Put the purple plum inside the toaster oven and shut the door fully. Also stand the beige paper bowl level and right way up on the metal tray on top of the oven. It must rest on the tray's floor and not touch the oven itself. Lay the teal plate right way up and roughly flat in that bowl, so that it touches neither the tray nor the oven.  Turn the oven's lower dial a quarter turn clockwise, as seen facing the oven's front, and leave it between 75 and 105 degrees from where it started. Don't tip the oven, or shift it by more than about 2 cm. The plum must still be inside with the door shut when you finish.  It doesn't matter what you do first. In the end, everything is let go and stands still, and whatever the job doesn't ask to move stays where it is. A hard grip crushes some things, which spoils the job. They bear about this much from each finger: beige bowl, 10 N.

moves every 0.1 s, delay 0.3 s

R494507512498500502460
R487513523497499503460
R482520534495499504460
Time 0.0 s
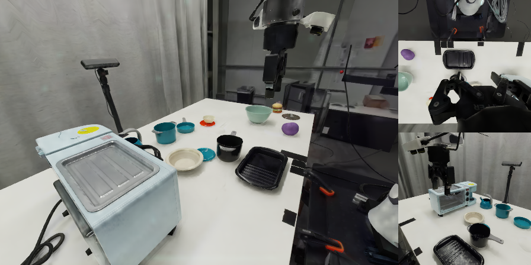C527 R551533368505600495445499417088e646445305

R484517529495499503460
R481516531494498504460
R477515534494498505466
R474515538493498506475
R479511531494498504485
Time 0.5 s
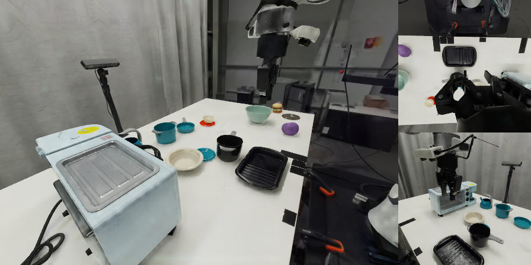C527 R549539375501600493445495417052e641443309

R478513533494498504494
R476515536494498504500
R474517540494498505500
R479513533495499504500
R478515535495498504500
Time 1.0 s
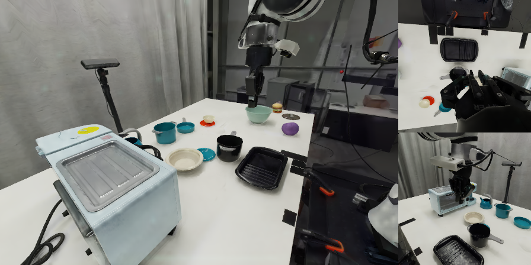C527 R543544385497599488447488416022e632442317

R476515537495498505500
R474517541494498506500
R479513535495499504500
R479517536495498504500
R477520536495498504500
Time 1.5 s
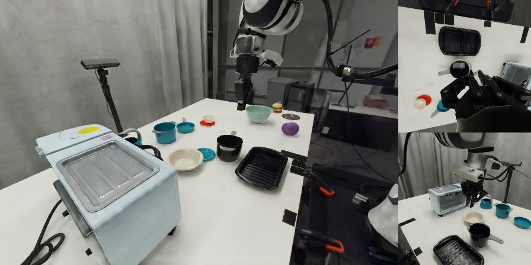C527 R536551396491598481449479417022e619443327

R474524538494498505500
R479519532495498504500
R479523531495498503500
R478526530495498503500
R475529531495498504500
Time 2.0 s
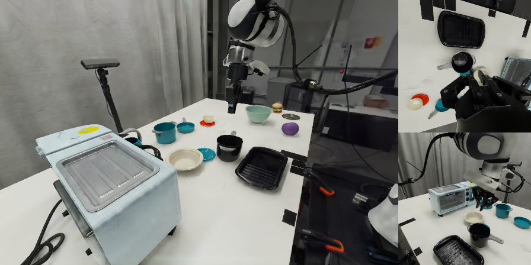C527 R530559407487596476451473417022e607447337

R480523525495498503500
R479526524495498503500
R478529523495498503500
R476530523494497503500
R479525520495497502500
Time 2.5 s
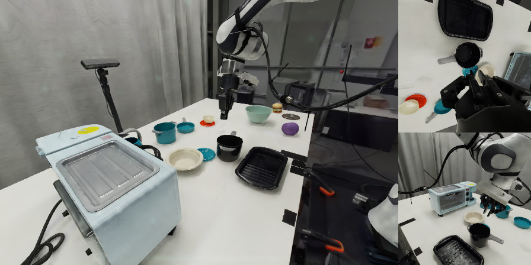C527 R524569416484595472453468418022e597454346

R481523518495498502500
R482519516495498503500
R483516514495498503500
R485513513496498503500
R487511512496499503500
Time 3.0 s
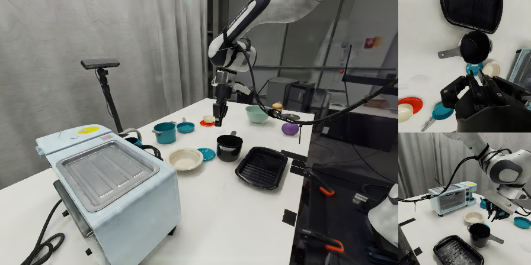C527 R519580422484594469454465418022e589462354

R488508509496499503500
R489506508496499503500
R489505507496499503500
R490505507497499503500
R490505507497499502500
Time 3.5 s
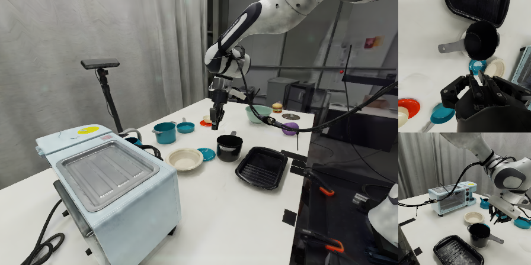C527 R516586426483593467455463418022e585467359

R492503505497499502500
R492501504497499502500
R494499503497499502500
R494498502497499502500
R495497502497499502500
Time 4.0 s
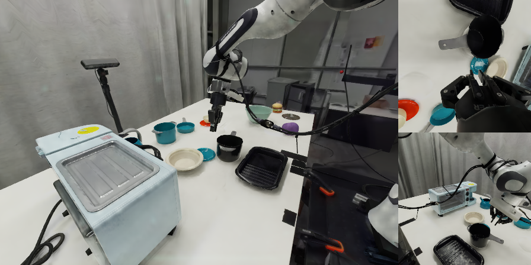C527 R514588427483593467456463418022e584470361

R495497502497499502500
R496498502497499502500
R497499502
R498500501
hold
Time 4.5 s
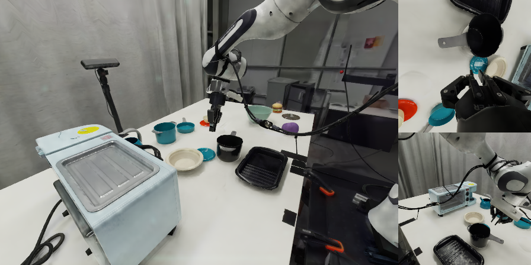C527 R513588427482592465457461419022e583471362

hold
hold
hold
hold
hold
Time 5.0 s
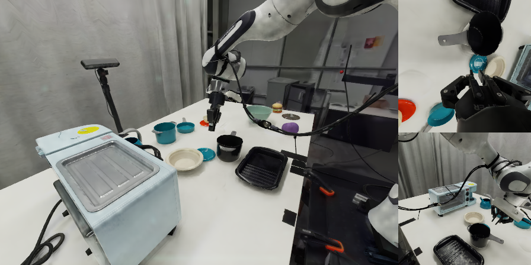C527 R512588428481591463458459419022e583472363

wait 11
R497509496502495500506
R493519492503489499506
R490526489504484499506
R489531490505483498500
R489531494505485498500
R491524501505489498500
R492519505504491499500
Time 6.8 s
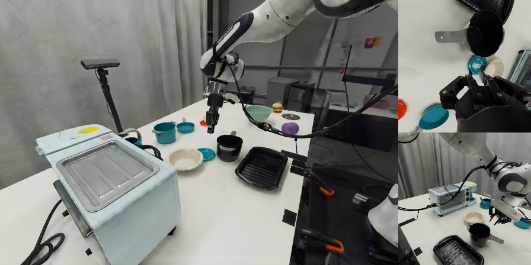C527 R511590425484591463465459416028e582473363

R493516506504491499500
R493515506504492500500
R493516505504492499500
R492516505504492499500
R492517505504492499500
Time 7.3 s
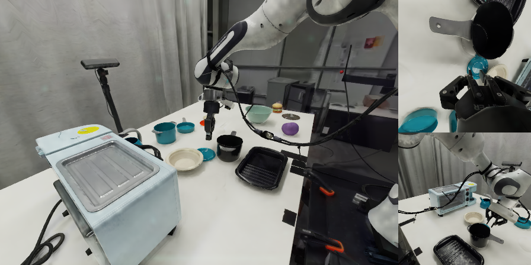C527 R509597422490592463475462411028e579476363

R492516505504493500500
R493514506504494500500
R494511507503496500500
R495508507503497500500
R496507507503497500500
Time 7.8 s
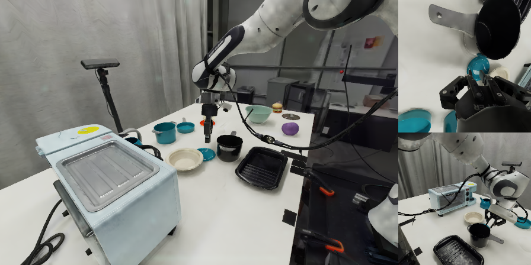C527 R507600420493593464481463409028e577478363

R496507507503497500500
R496507507503498500500
R496506506
R497505504
R499503503
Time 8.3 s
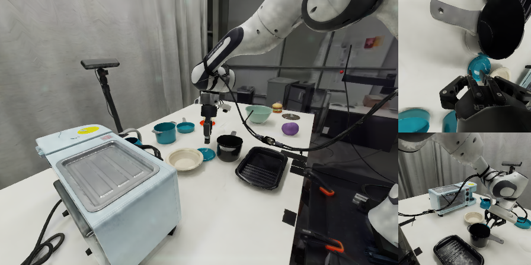C527 R507601421494593465483464408028e576479363

hold
hold
hold
hold
hold
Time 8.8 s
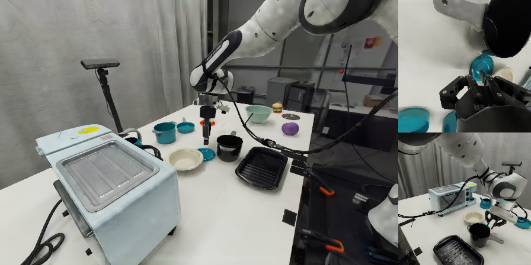C527 R506603422494594467484466407028e576480363

R501499498
R501499498
R501499498
R501499498
hold
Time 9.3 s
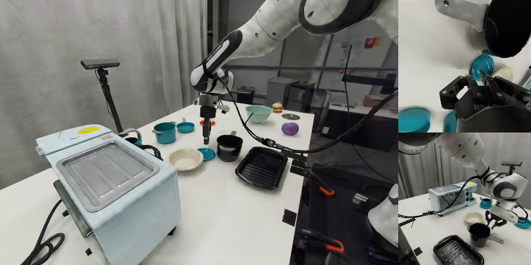C527 R506602423494594467484466407028e576480364

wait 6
R501502499
R501505499
R500506499
R500509499
R499511500
R499512501
R498514502
R498514503
R497514503
R497512503
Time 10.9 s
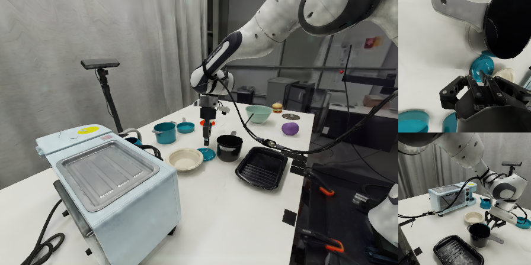C527 R506604422494594466484465408028e576481364

R497511503
R497511504
R497511504
R497511504
R496511504
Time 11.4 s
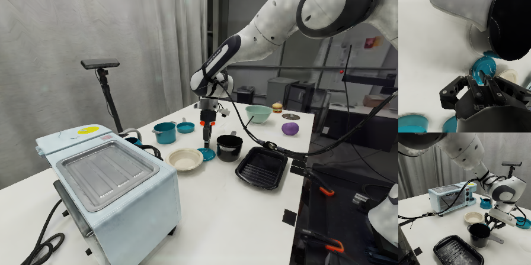C527 R507606421495594466484466408028e575482364

R496511504
R496509504
R496508504
R496506504
R496506504
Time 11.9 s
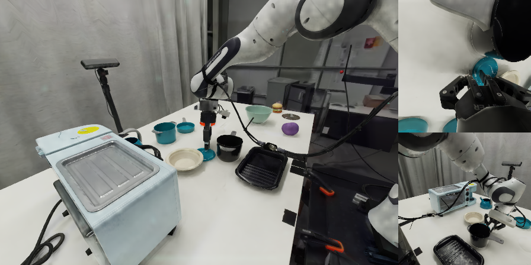C527 R507608421495594466483466408028e575483365

R496506504
R496506504
R500500500500500500500
hold
hold
hold
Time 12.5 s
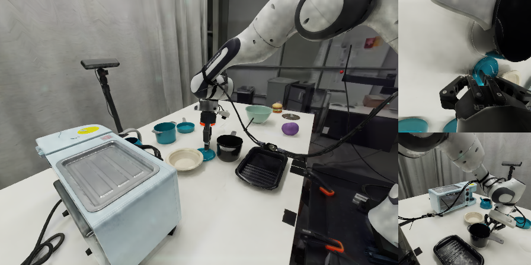C527 R507609421495594466483466408028e575483365

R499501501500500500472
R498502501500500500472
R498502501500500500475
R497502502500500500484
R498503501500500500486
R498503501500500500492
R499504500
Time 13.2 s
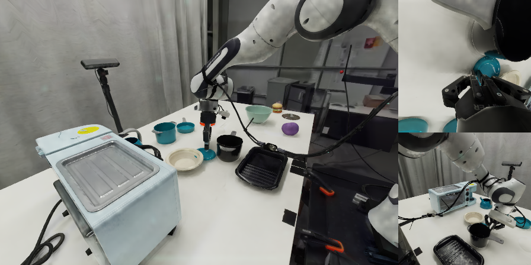C527 R507609421494594466483466408011e575483365

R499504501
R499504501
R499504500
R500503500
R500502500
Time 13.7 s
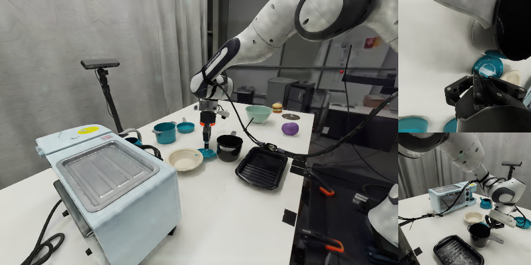C527 R506609422494594466484466407000e575483365

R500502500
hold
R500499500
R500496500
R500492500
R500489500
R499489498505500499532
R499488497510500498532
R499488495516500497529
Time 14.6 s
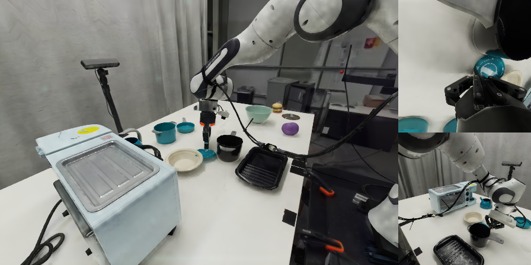C527 R506609422494594467484466407000e574483365

R502487490520500495520
R506487488516500496511
R510487487510500496500
R513487491505500498500
R515486496503501498500
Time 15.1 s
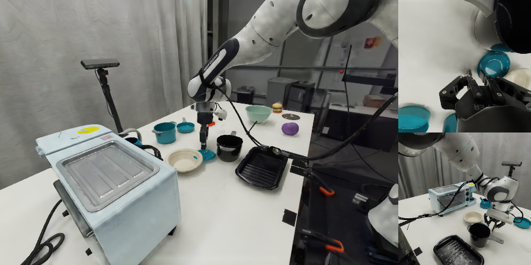C527 R502609423495598480484479404031e573481361

R515486498
R513486497
R510488495
R506491494
R503496495
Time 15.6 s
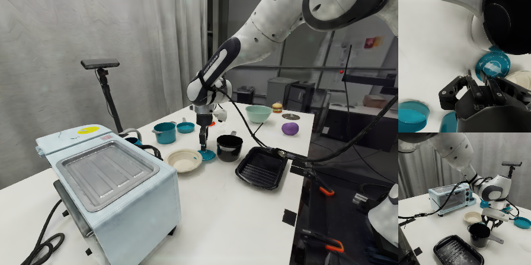C527 R503609422497599485484485402033e572479357

R501500497
R500503500
R500503502
R499503503
R498502503
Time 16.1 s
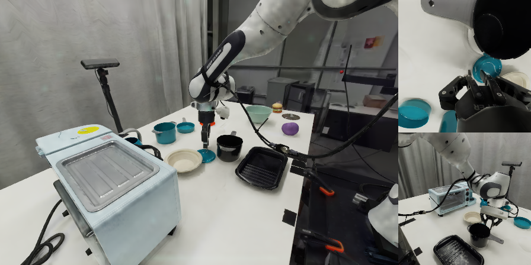C527 R506605420498599486483486402033e574475355

R498502502
R497502502
R497502502
R497502502
R497502502
R497502502
R497501502
R498501502
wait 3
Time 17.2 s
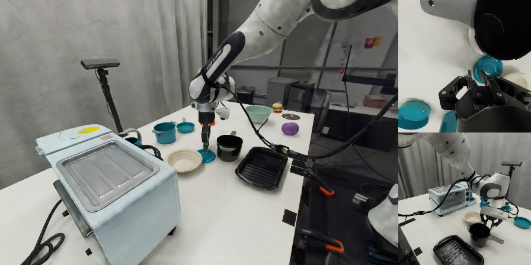C527 R506606420498599487483487402033e574475355

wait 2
R501500497
R501502494
R501502493
R501504492
R501506491
R501508492
R501508493
